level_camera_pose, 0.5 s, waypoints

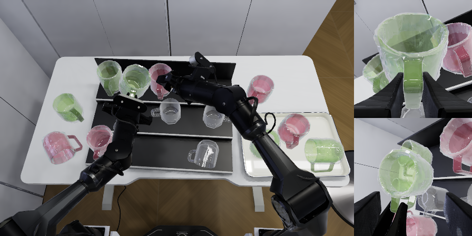R -37 581 413, -69 49 54, 61 79 6, 65. L -158 635 402, -2 32 95, 89 44 -12, 18. Camera 881, -2 89 46, 100 2 0
R491645353431549554561579506065 L461659350498532595589544488018

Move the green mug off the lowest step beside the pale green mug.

R504636362431520569524597496032 L460671368488540591599509509000
